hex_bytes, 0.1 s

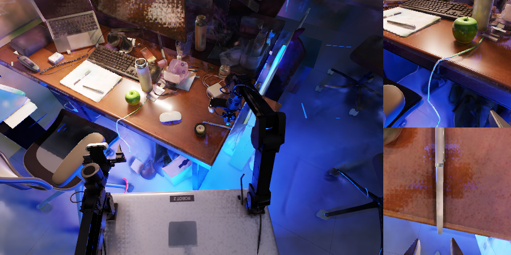R 166 807 568, -12 99 1, 25 2 97, 26. L -356 790 402, -7 24 97, 100 -2 8, 88. Camera 886, 0 84 54, 100 0 0

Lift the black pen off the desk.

7F27F2875800800800B72800800800800800800000
